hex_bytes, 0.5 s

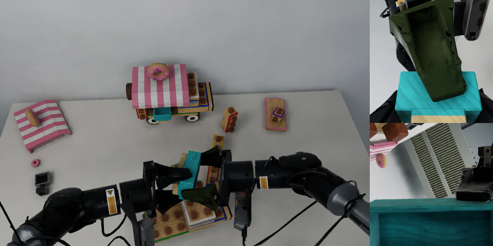R 16 562 223, -96 27 8, -19 -39 -90, 95. L -2 547 200, 95 16 28, -5 93 -37, 53. Camera 800, 0 84 54, 100 0 0

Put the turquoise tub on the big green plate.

8137EF8078078097F97348088047D27F881D806561
